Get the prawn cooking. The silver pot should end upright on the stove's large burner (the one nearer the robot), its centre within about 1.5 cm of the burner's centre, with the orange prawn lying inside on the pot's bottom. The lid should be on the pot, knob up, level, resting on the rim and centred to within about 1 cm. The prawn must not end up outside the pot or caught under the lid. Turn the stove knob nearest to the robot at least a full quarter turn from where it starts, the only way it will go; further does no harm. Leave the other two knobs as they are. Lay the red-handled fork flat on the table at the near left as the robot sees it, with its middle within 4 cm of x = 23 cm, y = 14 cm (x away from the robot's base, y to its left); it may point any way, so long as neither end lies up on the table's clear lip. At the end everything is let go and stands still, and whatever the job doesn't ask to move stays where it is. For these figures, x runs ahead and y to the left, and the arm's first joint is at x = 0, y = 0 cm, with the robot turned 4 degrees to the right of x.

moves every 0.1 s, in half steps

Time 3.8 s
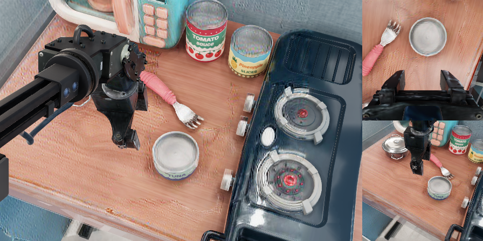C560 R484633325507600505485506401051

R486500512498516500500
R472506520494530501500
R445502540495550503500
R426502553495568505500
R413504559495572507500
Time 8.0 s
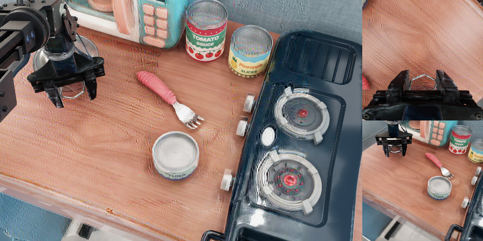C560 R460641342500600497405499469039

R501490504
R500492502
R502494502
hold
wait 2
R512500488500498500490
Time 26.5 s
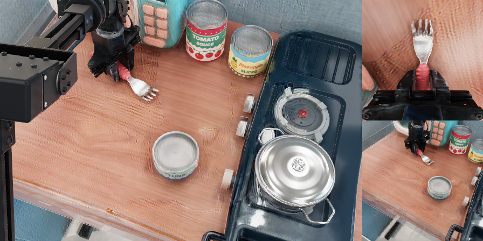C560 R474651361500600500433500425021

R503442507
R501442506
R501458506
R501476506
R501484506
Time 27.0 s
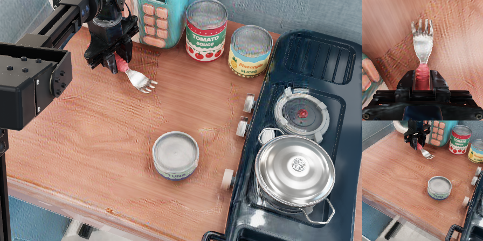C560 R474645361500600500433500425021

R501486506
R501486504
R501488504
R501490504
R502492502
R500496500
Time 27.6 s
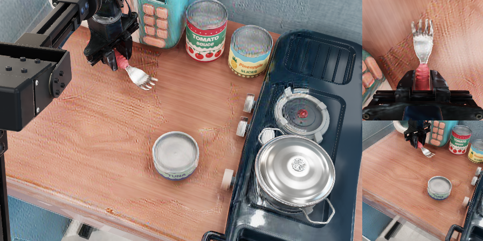C560 R474643361501600501433501425021

hold
hold
hold
R488506484
R475510467498500500490
R451502443
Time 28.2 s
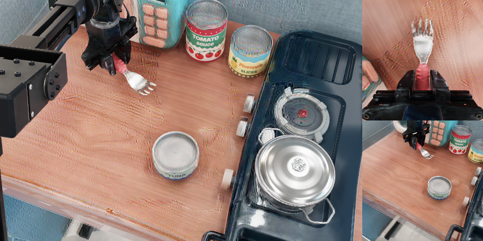C560 R473644357501600501432501427021

R433502426
R413494415
R405492409502494500490
R406492407502494500490
R406494405504494501490
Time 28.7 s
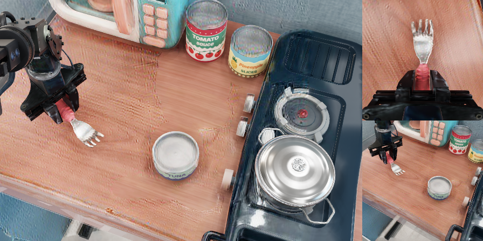C560 R454644336500600500430500428021

R423516425502492500490
R439538439500492500490
R465546466
R485540481496494497490
R495524493
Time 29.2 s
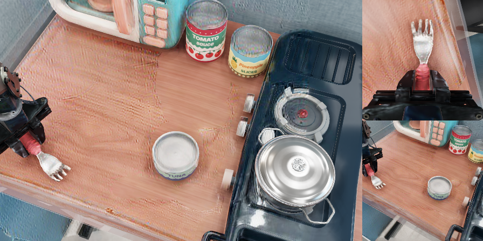C560 R444650327500600502433501426021

R499518492
R499510494
R501510494
R499510494
R501508494
R501506496
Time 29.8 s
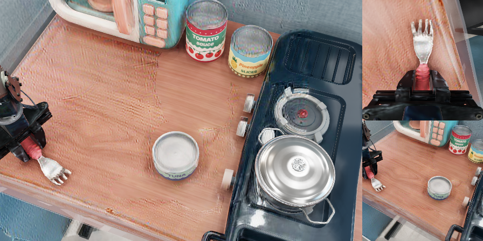C560 R444651326500600501433501426021

hold
hold
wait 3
R500500500500500500522
R498500500502500502522
R500500500500500500518
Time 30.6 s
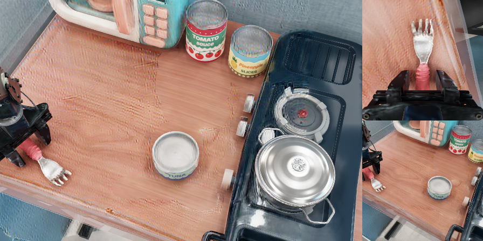C560 R444651326500600501433501426040

hold
hold
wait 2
R499478508504500503500
R496454513506500503500
R498430510
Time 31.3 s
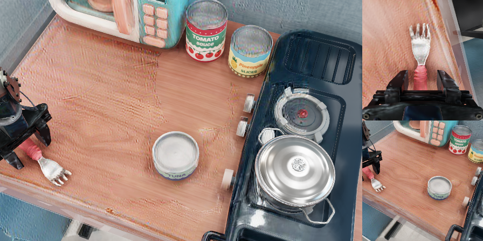C560 R444648325501600498433499426042

R499410508
R496420510508500503500
R499438508508500503500
R499466504
R499484504
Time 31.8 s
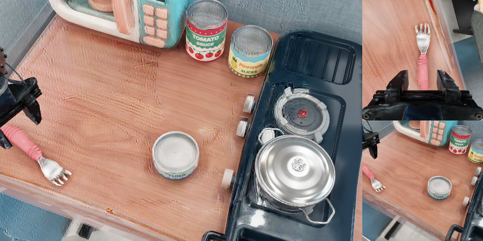C560 R444636325501600501433501426042

R499492504
R499492504
R498492502
R499492504
R500496502
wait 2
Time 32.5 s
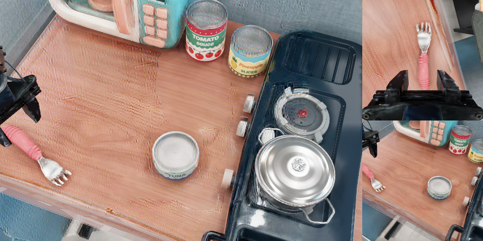C560 R444635326501600502433502425042

hold
hold
hold
hold
hold
